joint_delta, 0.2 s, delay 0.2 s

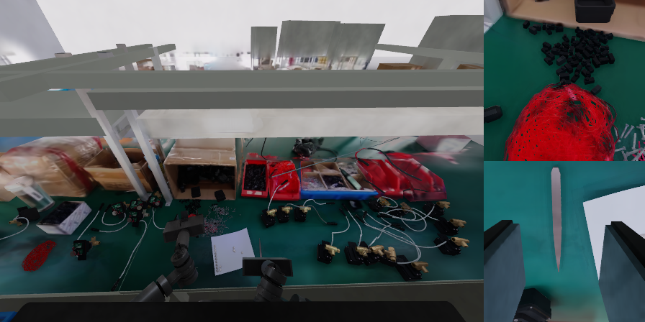R joints 104 -112 26 80 -19 -96 63, 322 -81 86, 42 0 -91, 1 100 0, 32. L joints -86 -106 127 -75 75 56 -78, 522 255 94, 84 23 -50, 27 -96 0, 82. Torso joints 59. Base. Camera 71 -2 787, 78 0 -62, 0 -100 0

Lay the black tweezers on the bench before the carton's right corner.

R500500500500500500500499 B517499500
